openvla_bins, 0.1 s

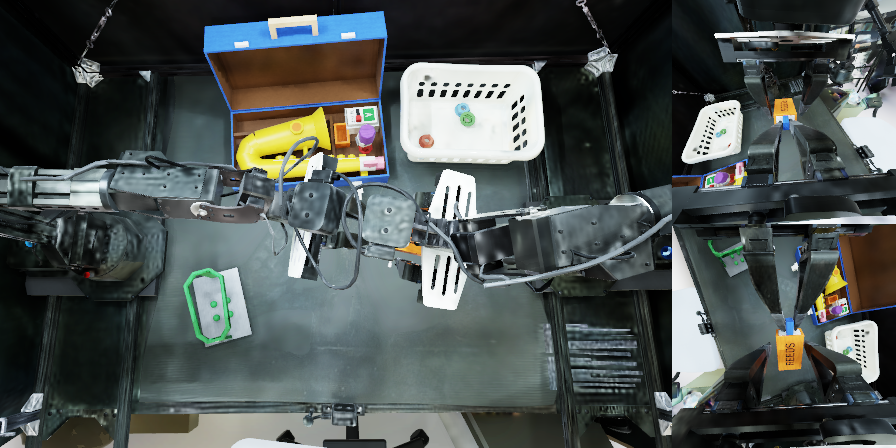R 93 21 548, -37 2 93, 18 -98 9, 50. L 55 10 538, 91 22 35, -18 97 -14, 8. Camera 860, -2 -22 -98

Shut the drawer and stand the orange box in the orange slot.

130 128 122 128 128 128 213 128 128 128 128 128 128 0
